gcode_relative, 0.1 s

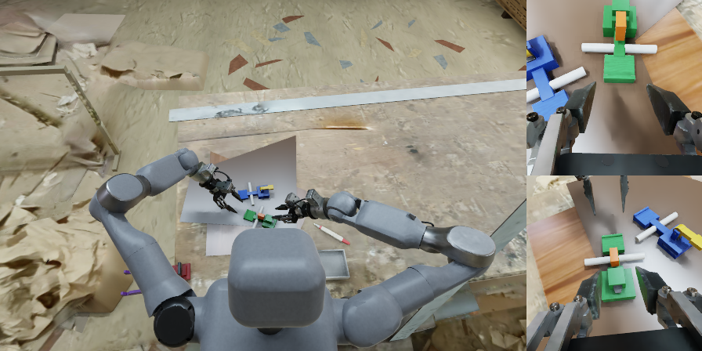R 426 -42 108, 26 70 -67, 94 -34 0, 40. L 479 112 64, -25 -66 -71, -94 35 0, 56. Camera -113 31 1141, 57 -2 -82, 0 -100 2

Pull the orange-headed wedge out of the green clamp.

T1 G91 G1 X0.0 Y0.0 Z0.0 A0.0 B0.0 C0.0 S40.6
T2 G91 G1 X-3.9 Y-10.7 Z-8.2 A0.1 B0.1 C-0.1 S57.2
